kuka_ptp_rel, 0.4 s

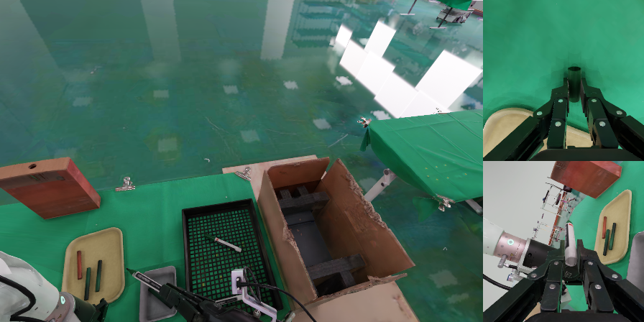R joints 21 -64 -37 55 -17 -55 3, 339 49 206, 58 81 -8, 26 -28 -92, 13. L joints -90 62 112 -69 101 55 1, 320 264 15, -5 5 -100, -66 75 7, 13. Camera 221 -57 778, 63 -18 -75, -19 -98 7

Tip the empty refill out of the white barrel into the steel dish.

R: GRIP(0.0)
L: PTP_REL {A1 -0.06, A2 0.22, A3 0.08, A4 -0.05, A5 0.16, A6 0.17, A7 -0.39}
L: GRIP(25.9)
